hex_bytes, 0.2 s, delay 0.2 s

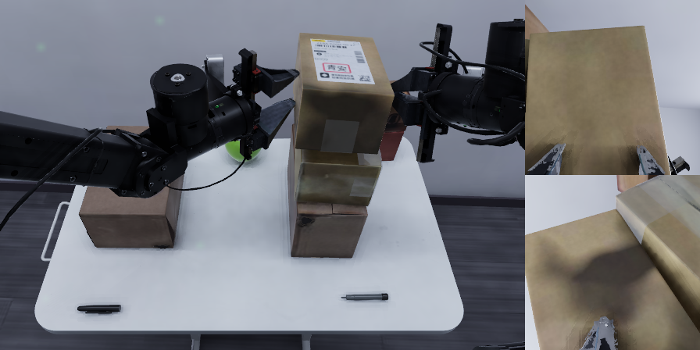R 185 383 484, -51 46 72, -3 83 -55, 0. L 49 395 495, 77 5 63, 3 -100 5, 44. Camera 698, 2 76 65, 100 -2 0

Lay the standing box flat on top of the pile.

81E85081E7FB7FD7F9FFF7F47947FE8057EB8017DF
